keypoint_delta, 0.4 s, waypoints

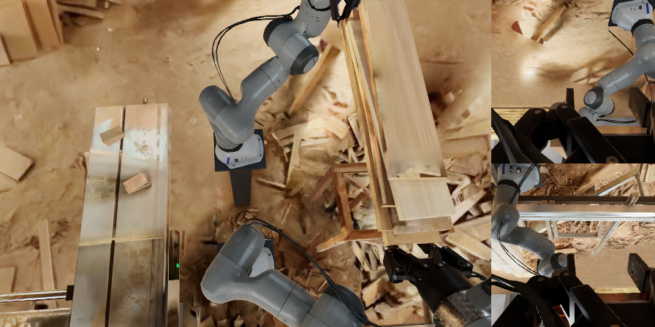R 280 639 592, 5 73 -68, 100 0 7, 56. L 315 639 76, -4 73 68, -100 -1 -6, 56. Camera 1355, 0 94 35, 100 0 0

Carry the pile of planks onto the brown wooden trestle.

R550512492496496495504496497 L550511519500498501500498503
